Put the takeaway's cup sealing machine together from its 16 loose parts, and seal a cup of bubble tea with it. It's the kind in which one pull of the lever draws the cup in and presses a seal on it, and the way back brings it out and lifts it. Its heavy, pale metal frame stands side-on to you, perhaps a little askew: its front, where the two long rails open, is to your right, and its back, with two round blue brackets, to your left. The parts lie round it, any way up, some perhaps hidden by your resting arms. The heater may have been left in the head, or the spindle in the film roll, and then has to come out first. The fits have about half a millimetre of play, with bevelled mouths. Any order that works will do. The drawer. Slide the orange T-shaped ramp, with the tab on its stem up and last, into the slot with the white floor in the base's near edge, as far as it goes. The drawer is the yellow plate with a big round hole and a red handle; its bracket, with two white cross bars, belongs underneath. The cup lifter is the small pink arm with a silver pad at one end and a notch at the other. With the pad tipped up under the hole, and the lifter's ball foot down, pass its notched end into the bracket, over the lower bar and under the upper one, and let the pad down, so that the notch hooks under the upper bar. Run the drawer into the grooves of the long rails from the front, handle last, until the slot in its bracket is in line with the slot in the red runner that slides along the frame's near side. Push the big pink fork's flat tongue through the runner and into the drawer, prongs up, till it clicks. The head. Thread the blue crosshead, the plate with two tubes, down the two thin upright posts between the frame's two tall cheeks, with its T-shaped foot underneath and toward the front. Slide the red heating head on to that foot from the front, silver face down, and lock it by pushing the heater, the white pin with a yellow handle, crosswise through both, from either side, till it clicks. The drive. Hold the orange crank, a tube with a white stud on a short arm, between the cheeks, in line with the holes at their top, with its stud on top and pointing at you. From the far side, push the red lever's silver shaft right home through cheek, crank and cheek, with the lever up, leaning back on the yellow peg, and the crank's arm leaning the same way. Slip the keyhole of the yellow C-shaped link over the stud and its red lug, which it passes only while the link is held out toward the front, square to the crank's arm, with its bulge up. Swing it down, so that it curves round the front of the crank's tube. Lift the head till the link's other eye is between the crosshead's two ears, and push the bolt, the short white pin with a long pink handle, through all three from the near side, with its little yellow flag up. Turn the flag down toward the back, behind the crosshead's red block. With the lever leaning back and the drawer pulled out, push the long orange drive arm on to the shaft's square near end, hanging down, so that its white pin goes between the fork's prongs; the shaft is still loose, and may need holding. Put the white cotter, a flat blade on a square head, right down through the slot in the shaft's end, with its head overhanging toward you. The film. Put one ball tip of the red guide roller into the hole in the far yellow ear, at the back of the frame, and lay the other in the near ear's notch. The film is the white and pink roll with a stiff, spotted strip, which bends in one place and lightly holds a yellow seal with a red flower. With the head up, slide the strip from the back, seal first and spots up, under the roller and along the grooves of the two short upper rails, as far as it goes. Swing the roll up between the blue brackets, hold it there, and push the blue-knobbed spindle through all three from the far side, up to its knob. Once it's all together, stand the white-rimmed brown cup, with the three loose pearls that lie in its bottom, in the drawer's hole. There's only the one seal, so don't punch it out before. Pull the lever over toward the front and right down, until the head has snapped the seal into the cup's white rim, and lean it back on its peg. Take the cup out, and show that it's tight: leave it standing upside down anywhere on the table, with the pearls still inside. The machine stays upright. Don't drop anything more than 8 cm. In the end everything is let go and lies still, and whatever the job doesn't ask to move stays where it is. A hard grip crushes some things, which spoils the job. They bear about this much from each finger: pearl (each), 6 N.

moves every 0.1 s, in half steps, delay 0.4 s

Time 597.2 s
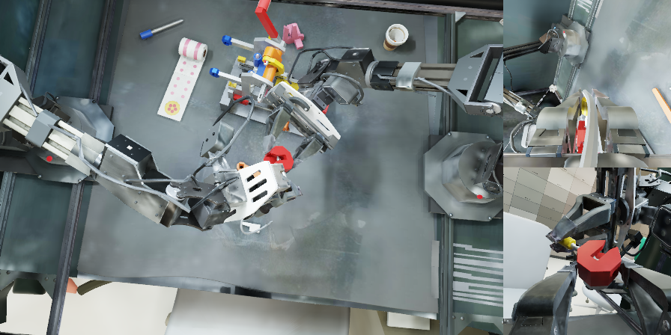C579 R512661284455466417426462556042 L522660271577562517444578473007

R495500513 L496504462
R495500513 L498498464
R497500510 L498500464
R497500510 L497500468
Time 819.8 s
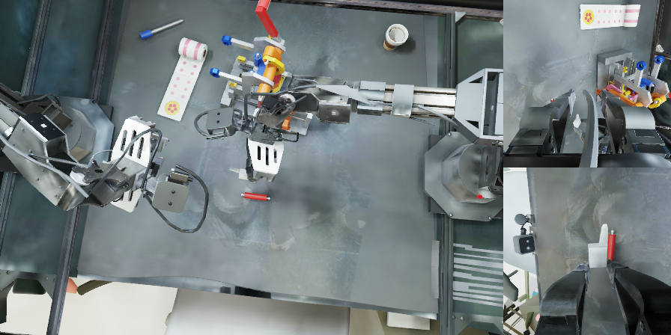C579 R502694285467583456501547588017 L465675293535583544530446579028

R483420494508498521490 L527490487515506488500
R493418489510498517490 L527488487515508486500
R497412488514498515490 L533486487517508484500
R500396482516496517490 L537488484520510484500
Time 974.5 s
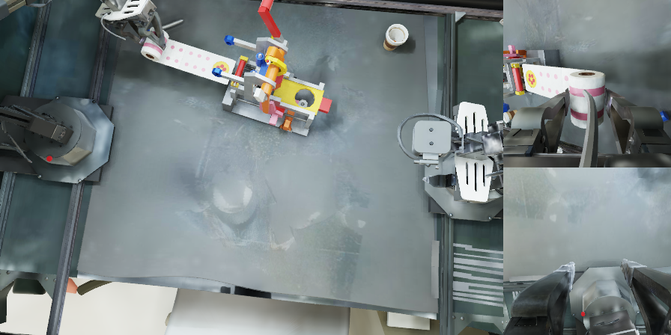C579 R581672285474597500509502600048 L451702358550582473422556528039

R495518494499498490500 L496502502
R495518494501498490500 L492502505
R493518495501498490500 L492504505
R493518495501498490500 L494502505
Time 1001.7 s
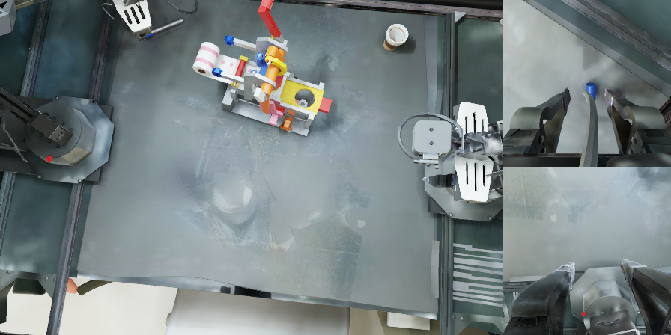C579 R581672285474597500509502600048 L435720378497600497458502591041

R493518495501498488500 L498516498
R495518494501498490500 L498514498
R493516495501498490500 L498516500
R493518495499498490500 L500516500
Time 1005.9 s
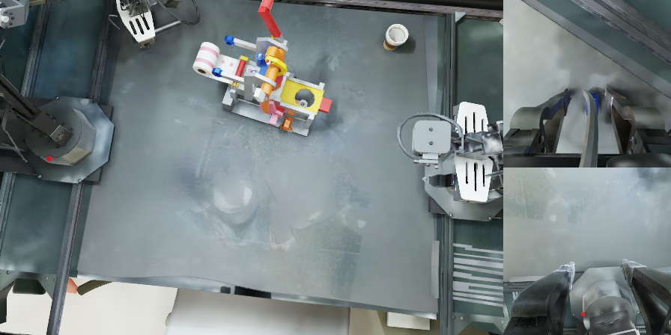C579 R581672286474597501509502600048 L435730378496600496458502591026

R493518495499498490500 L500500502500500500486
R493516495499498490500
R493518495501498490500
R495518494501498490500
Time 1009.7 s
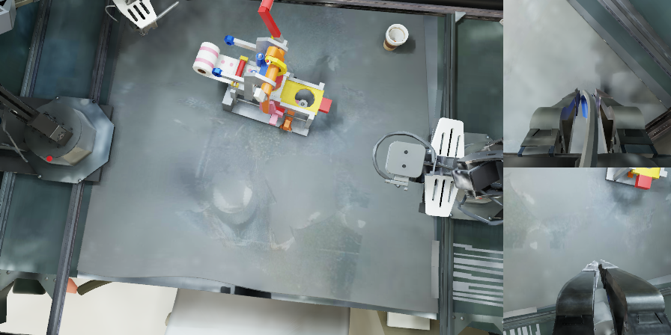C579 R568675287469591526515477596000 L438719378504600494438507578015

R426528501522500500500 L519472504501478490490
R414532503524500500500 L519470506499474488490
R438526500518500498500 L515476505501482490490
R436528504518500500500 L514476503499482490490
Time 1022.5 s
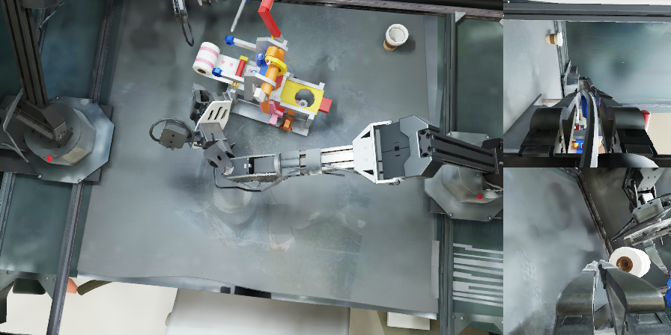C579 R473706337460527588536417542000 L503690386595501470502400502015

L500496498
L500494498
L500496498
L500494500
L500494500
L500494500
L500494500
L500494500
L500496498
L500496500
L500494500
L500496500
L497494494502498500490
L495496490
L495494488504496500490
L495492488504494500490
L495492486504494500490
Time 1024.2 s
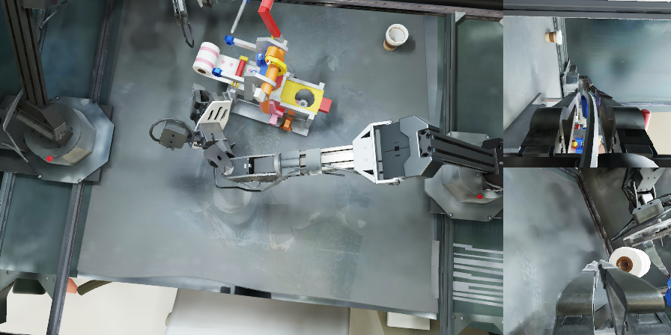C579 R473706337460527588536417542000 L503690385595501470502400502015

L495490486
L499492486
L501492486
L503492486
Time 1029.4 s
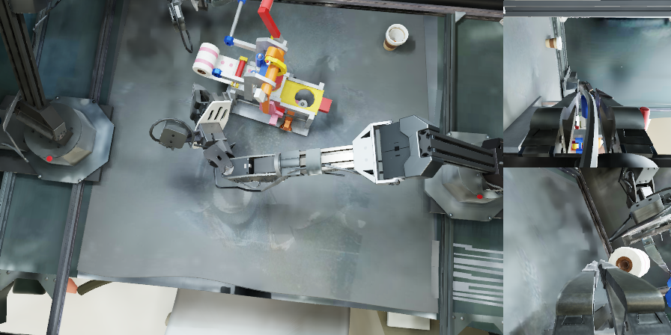C579 R473706338461528588537417542000 L501689384597501477501400500015

R514518537496512498500 L513498467500512500490
R513516533498510498500 L513500467500510500490
R509512525498506498500 L513500467500510500490
R508510521 L515500464500512500490
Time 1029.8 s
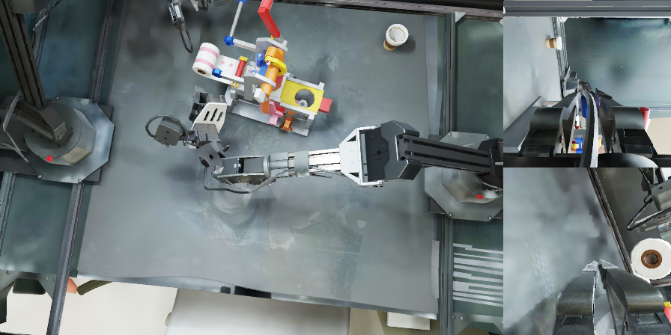C579 R474714340471533590537417542000 L501689384597501477501400500015

R508508519498504498500 L515498466500510500490
R508510519 L513500467500510500490
R508512519498506498500 L513500467500512500490
R506510518 L515498466500510500490
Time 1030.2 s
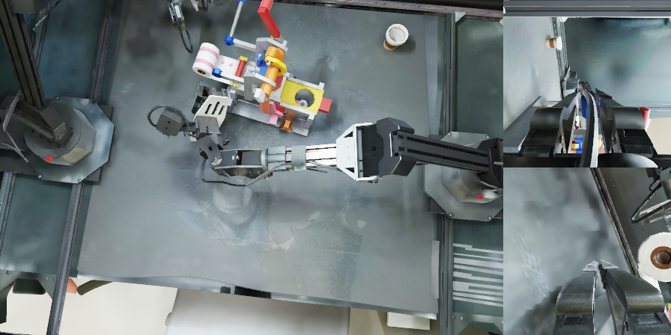C579 R476717344475535590538418542000 L501689384597501477501400500015

R505506514 L513500467500510502490
R503504510 L513502467500512502490
R501500508 L515498466500510500490
R501500510 L513500467500510500490
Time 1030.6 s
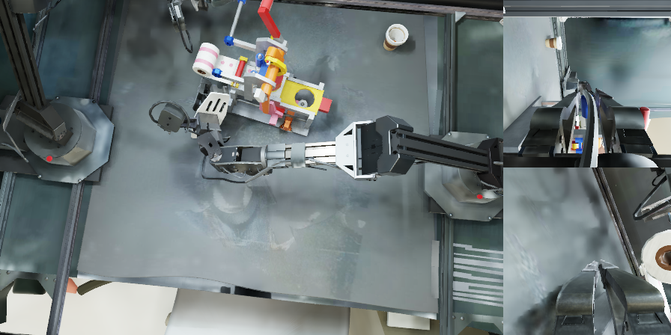C579 R477718346477536591539418542000 L501689384597501477501400500015

R501500508 L513500467500512500490
R503502508 L515498466500510500490
R503500508 L513500467500510502490
R501500508 L513500467500510500490
R501502508 L515500466500510500490
R503502508 L513498467500512500490
R503502508 L515500466500510500490
R503502508 L513500467500510500490
R503502508 L513500469500510500490
R501500508 L515498466500510500490
R503502508 L513502467500512502490
R500502504 L515498466500510500490
L513500467500510500490
L513500467500510500490
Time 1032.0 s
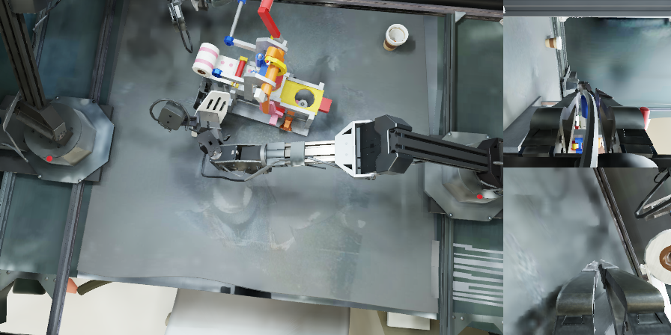C579 R477718347478536591539418542000 L501689384597500477501400500015

L513498467500512500490
L515498466500510500490
R500492500 L513500467500510500490
R498488500 L513502467500510500490
R500486502 L513498467500512500490
R498480502 L513500469500510500490
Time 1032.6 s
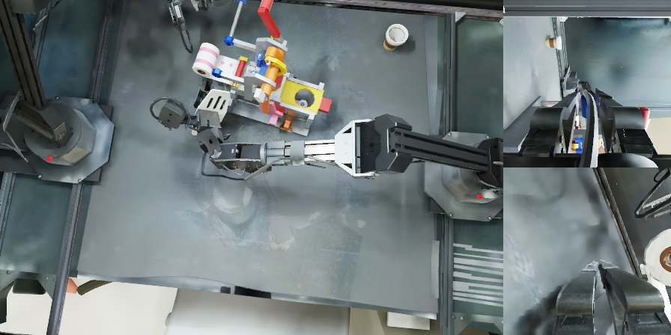C579 R477718347478536591539418542000 L501689384597500477501400500015

R498478502 L513502467500510502490
R500476502 L513500467500510502490
R498470504502500502500 L515498466500510500490
R498466504504500500500 L513498469500510500490
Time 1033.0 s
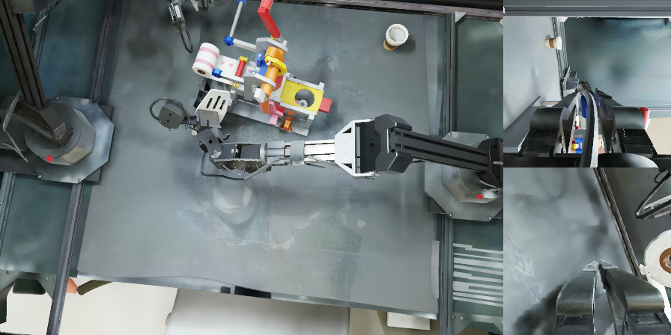C579 R477718347478536591538418542000 L501689384597500477501400500015

R496462502 L513498469500510500490
R496458504511500489500 L513500467500512500490
R494458505518498478500 L515500466500510502490
R494468503514498482500 L513500467500510502490
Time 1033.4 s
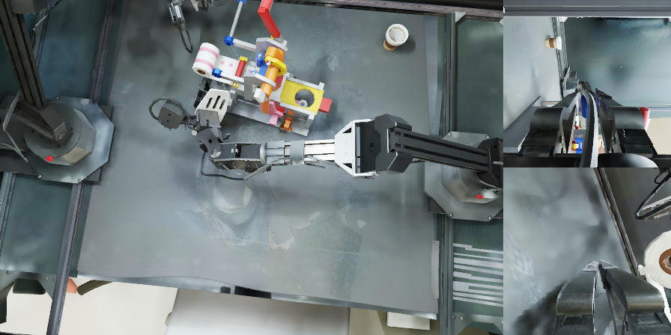C579 R477718348478536591536417542000 L501689384597500477501400500015

R498486498512498481500 L513500469500510500490
R496484496516496476500 L513500469500510500490
R495486494514496477500 L513500467500512500490
R495484494514496478500 L513502467500510502490
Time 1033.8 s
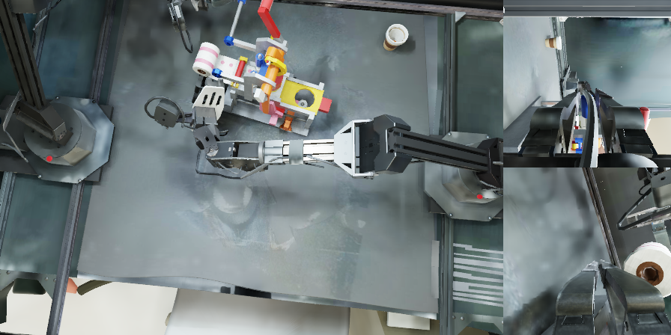C579 R477712349481532593527411536000 L501689384597500477501400500015

R497482492514496478500 L513500467500510502490
R497482490516496478500 L513500469500510502490
R497484490511498485500 L515500466500510500490
R495486488511496485500 L513502467500512500490
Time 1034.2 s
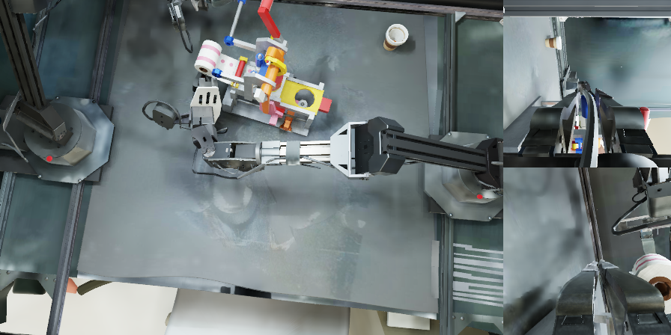C579 R477710350484527595513405529000 L501689384597500477501400500015

R495484488512496481500 L513500467500512500490
R495480488516496478500 L513500469500510502490
R497484488513496485500 L513500467500510500490
R497484486511496485500 L513500469500510502490
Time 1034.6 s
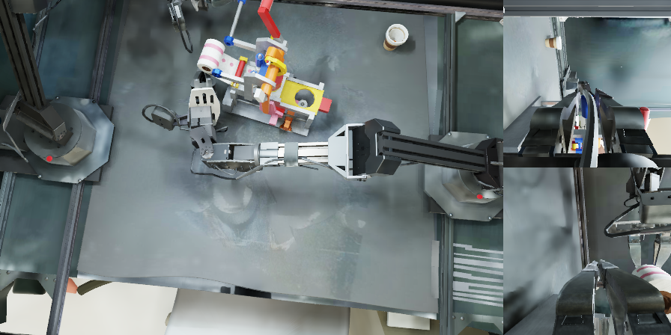C579 R477708351486522597502403522000 L501689384597500477501400500015

R497484488512496481500 L513500469500510502490
R499482490514496478500 L513500469500510500490
R499486490512496483500 L513500469500510500490
R501488488512496483500 L513500469500510502490
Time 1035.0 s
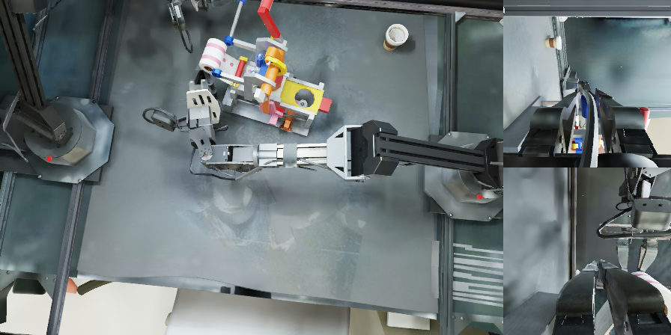C579 R477706351487517598490402515000 L501689384597500476500400500015

R501488488512496481500 L513500469500510502490
R501486488512496479500 L513500467500510500490
R503482488512496481500 L513500469500510500490
R503480486512496483500 L513500469500510502490
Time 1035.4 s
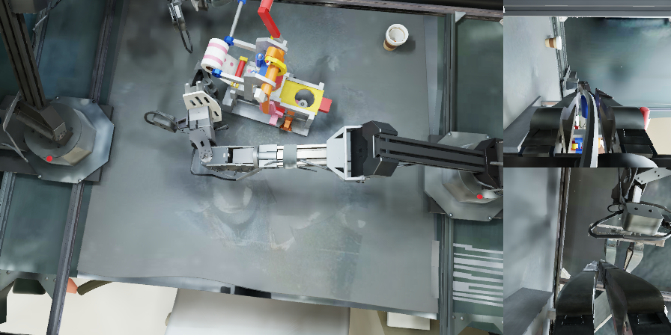C579 R477703351487511598479403508000 L501689384597500476501400500015

R503470486512496483500 L513502467500510502490
R501462486512496483500 L513500467500510500490
R501458486513496485500 L513500467500512500490
R500458484516494480500 L513500469500510500490
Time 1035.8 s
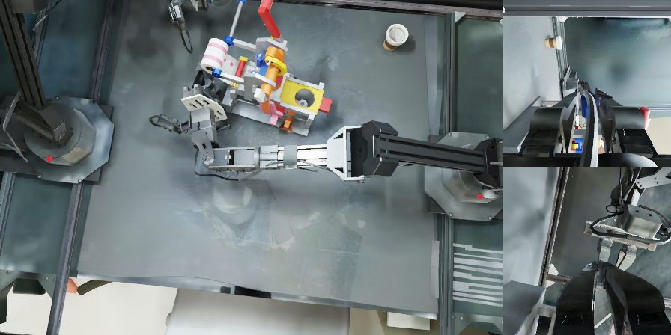C579 R478704351487507599466406502000 L501689384597500476501400500015

R503460488517494474500 L513500469500510500490
R501462488516496480500 L513502469500510502490
R501460492516496478500 L513502467500510502490
R503460492521496472500 L513500467500512500490
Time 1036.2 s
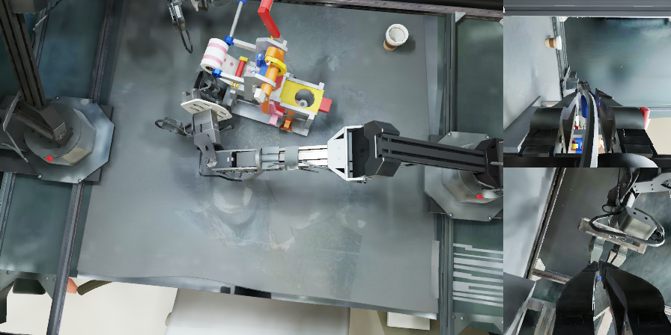C579 R478702350485501599454411494000 L501689384597500476501400500015

R503464494514496480500 L513500467500512500490
R504472498507498491500 L513500469500510502490
R504476500 L513500467500510502490
R504478502 L513500467500510500490
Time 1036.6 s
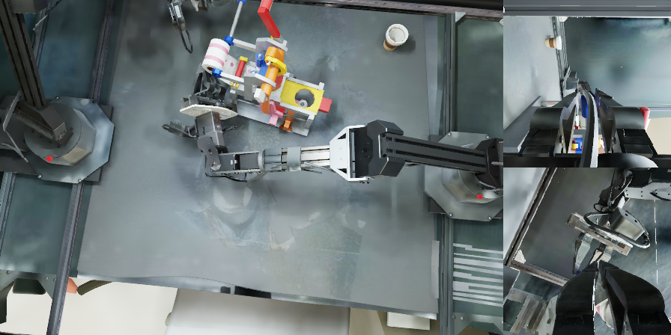C579 R478699349482494598440421484000 L501689384597500476501400500015

R504478500 L513502469500510502490
R504480502 L515500466502510500490
R502480500 L513502467500512500490
R502478500 L513500469500510500490
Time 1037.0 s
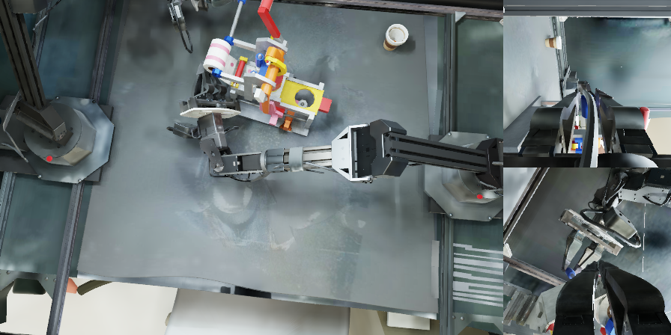C579 R478698348480492598437425481000 L501689384597500476501400500015

R502478500 L513502467500510502490
R502478502 L513500467500510502490
R504476500 L513502467500510502490
R506474497 L513500469500510500490
R510472499 L513500469500510500490
R510470499 L513500469500510500490
R510468497 L513500467500510502490
R510468497 L513500469500510502490
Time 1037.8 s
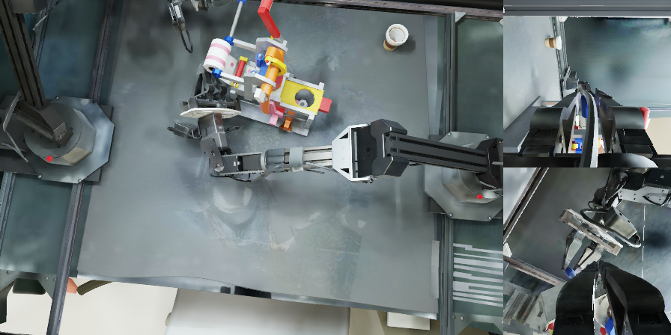C579 R478698348480493598437425481000 L501689384597500476500400500015

R508470497 L513500469500510500490
R506474497 L513500469502510500490
R504478498 L513500469502510500490
R502478496 L513502469500510502490
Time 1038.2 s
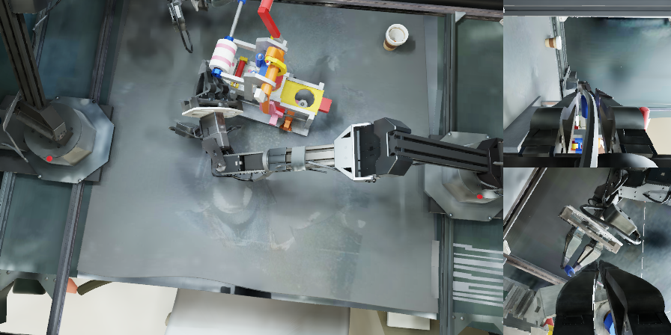C579 R480697348480493598436425481000 L501689384597500476500400500015

R504478498 L513500469500510502490
R504478498 L513502467500510502490
R504478498 L513502467500510502490
R504476498 L513500469500510502490
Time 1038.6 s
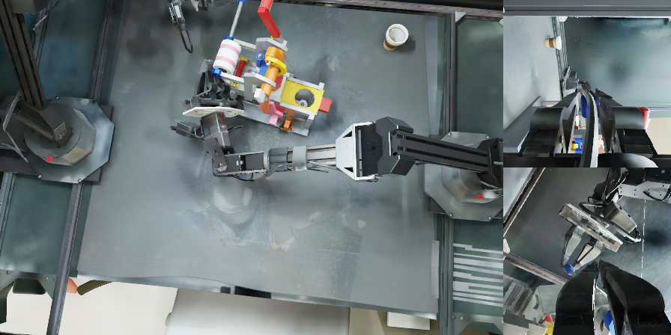C579 R480696348480493598436425481000 L501689384597500476500400500015

R500478498 L513500469502510500490
R496484498 L513500467500510502490
R496482498 L513500469500510502490
R498484500 L513500469500510502490
R498488500 L513502469500510502490
R498488498 L513502467500510502490
R498490500 L513500469502510500490
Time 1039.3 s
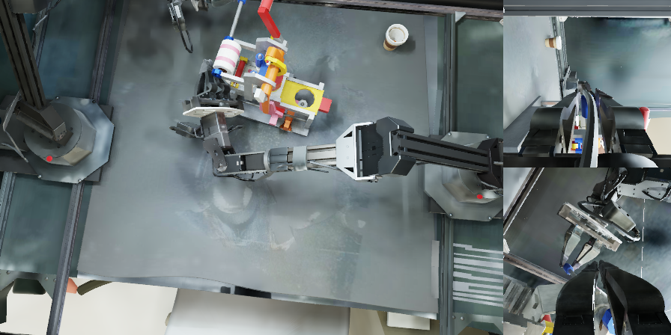C579 R480695348480492598437425481000 L501689384597500476500400500015

R500492500 L513502469500510502490
R500492500 L513500469500510502490
R500492500 L513502469500510500490
R496492500 L513500469502510500490
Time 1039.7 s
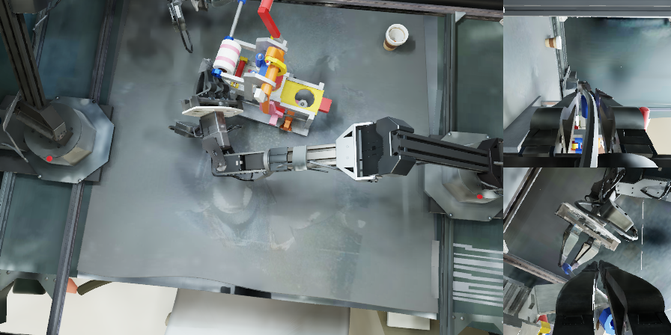C579 R480695348480492598437425481000 L501689384597500476500400500015

R494494501 L513500469500510502490
R492498503 L513500469500510502490
R490504503 L513502467500510502490
R494510503 L513502469500510502490
R498510502 L513502467500510502490
R500510502 L513502469500510502490
R500510502 L513502469500510502490
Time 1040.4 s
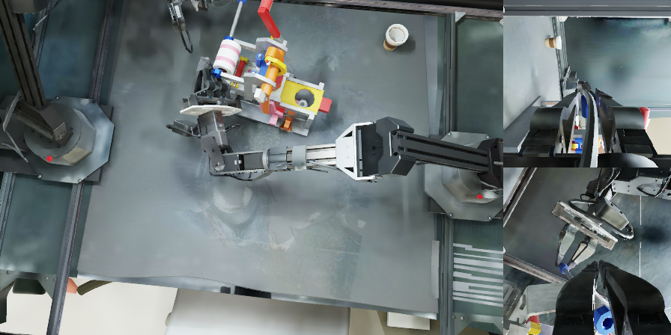C579 R478693348480492598438424481000 L501689384597500476500400500014

R500510502 L513500469502510500490
R500510502 L513500469500510500490
R500508502 L513502467500510502490
R500508502 L513502469500510502490
R500504502 L513500469500510502490
L513502469500510502490
L513500469500510500490
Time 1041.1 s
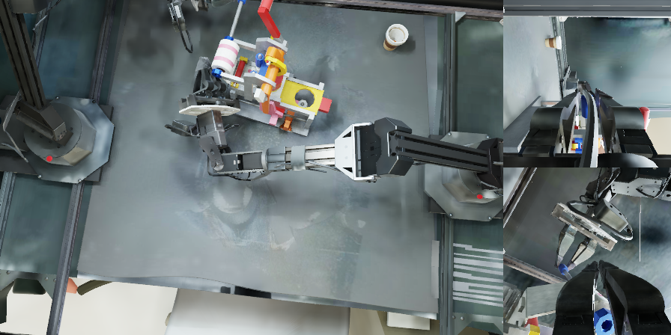C579 R478694348480492598438424481000 L501689384597500476500400500014

L513502467500510502490
L513502467500510502490
L513500467502510500490
L515500466500512500490
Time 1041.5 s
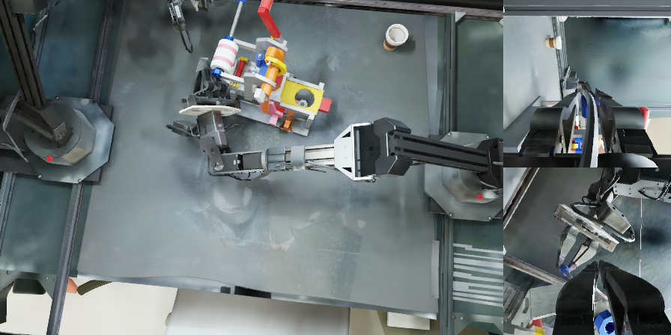C579 R478694348480492598437424481000 L501689384597500476500400500014

L515500466500510500490
L513502467500510502490
L513500469500510502490
L515500466500510502490
L513502469500510502490
L513498469502510500490
L513502467500512500490
L512500461500510502507
L512502457500510502500
L511502453502510500500
L513502448502512500500
L514502444502512502500
L514504442502512502500
L516502442502512502500
L516504438502514502500
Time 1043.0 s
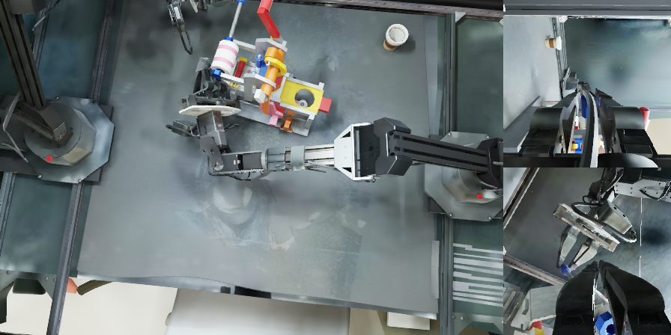C579 R478694348480492598437424481000 L501689383597500478500400501015

L517504434500516502500
R500500504 L517504432500516502500
R503502506 L500500500500500500500
R503500508 L500500500
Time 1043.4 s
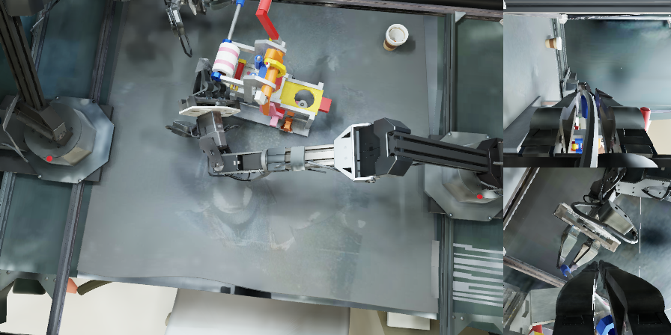C579 R478694348480492598438424481000 L500689382598500479500400500015

R505502508 L502502496
R505500510 L502502496
R505498510 L503502490500504498500
R505500508 L506504483497506494500
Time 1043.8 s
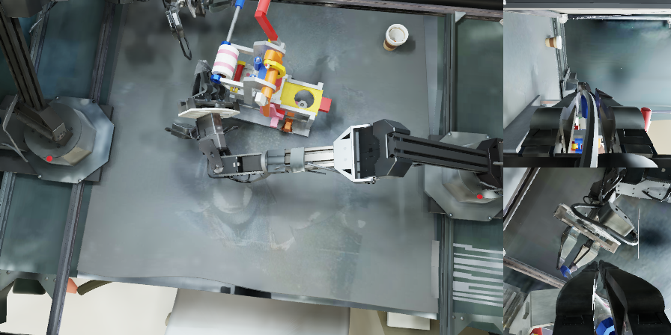C579 R477695347479492597438424480000 L500689381598500480500400500015

R505500508 L508506479497508494500
R505498508 L510510477497510494500
R505500510 L513514469497512494500
R505500508 L513512467497514492500
R505498510 L513512473498512496500
R505500508 L508510495
R505500510 L505510506503498508500
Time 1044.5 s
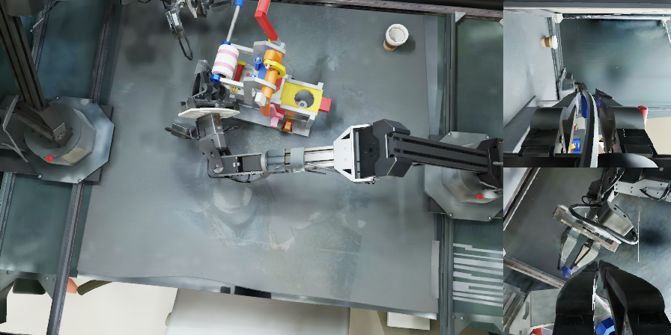C579 R477695347479492597438424480000 L500689380597496478496400501013

R505500508 L505506508506498516500
R505500510 L505502508508498521500
R505498508 L503496508510498523500
R505498510 L503492508508498515500
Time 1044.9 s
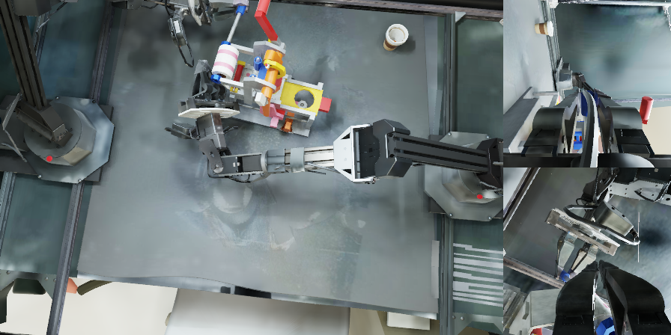C579 R477695347479492597438424480000 L502690375596494472495400502012

R505498510 L503490508507500507500
R505498508 L501490508501500492500
R505498508 L501490508496498482500
R505498510 L499492510494498477500
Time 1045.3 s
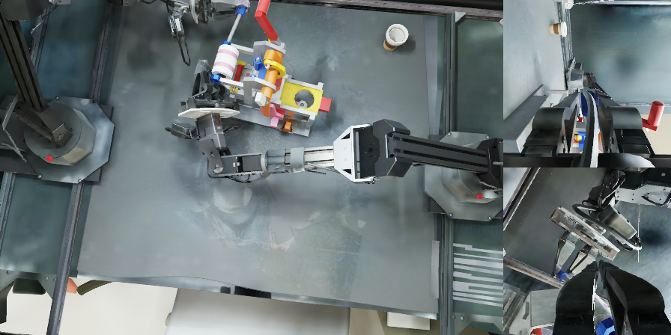C579 R477695347479492597438424480000 L502691375596508472508400499012

R505498510 L497504512490498479500
R505498510 L495508513493496487500
R505498510 L495508513495496492500
R505498510 L497510510499496506500
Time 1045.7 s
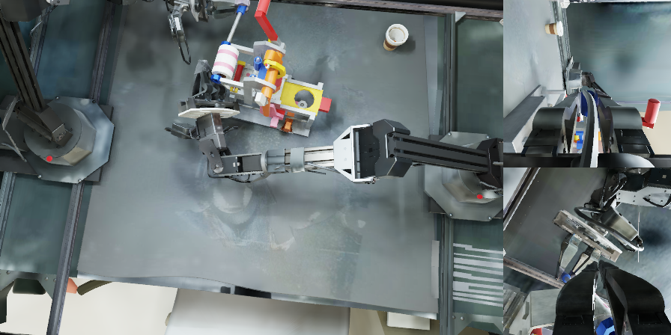C579 R477695347479492597438424480000 L502689375596500471500400499012

R505500508 L497514510502496516500
R505500508 L497510512503496514500
R503500508 L497498510503498508500
R505498508 L499498508
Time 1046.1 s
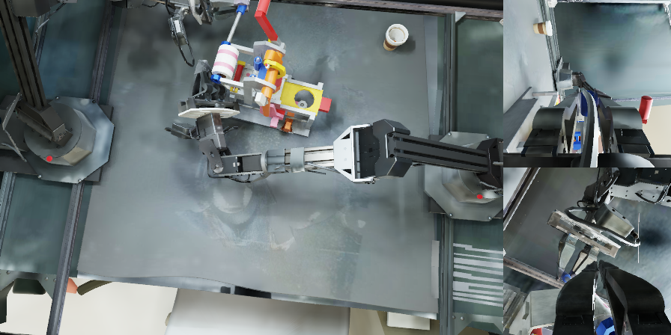C579 R477695347479492597438424480000 L502689375596495471495400501012

R505498508 L499498510
R505500508 L499496510
R505500508 L497496510
R503500508 L499496512
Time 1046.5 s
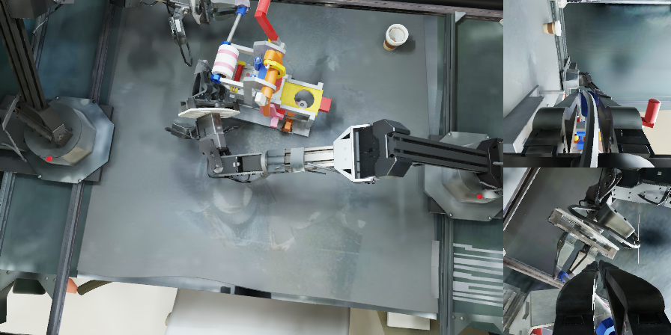C579 R477695347479492597438424480000 L502691375596501471501400501012

R503498508 L497496510
R505498508 L499496510
R505498508 L499496512
R503500508 L499494510
R503500508 L499496512
R503500506 L499494512
R505502508 L497496510
R505500508 L497494510
R505500508 L499494510
R503500506 L497496510
R503500508 L499494510
R503500506 L499496510
R503500506 L497496510
R505500508 L499496510
R503498506 L497496510
R503500506 L499494512
R505502508 L499496512
R503498506 L497496510
R503500506 L497496510
R503500506 L499496512
R505498508 L501494506502496500500
R503500506 L502492502502494500500
R503500506 L500492498502494500500
R503498506 L499494492
R503498506 L499496488
R503500506 L497498486
R503498506 L496498484
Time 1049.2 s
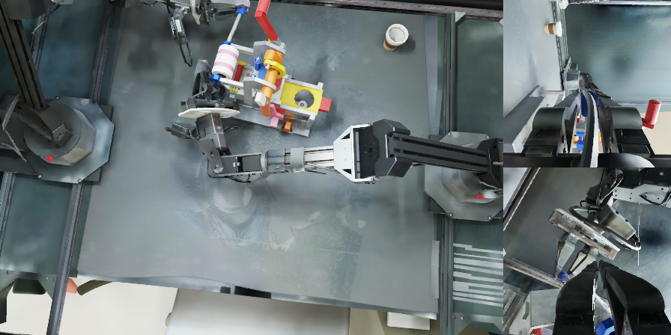C579 R477695347479492597438424480000 L502690375596501473501400501012

R503500506 L496498482
R503498506 L498498482
R502500504 L495498486
R503498506 L495498486
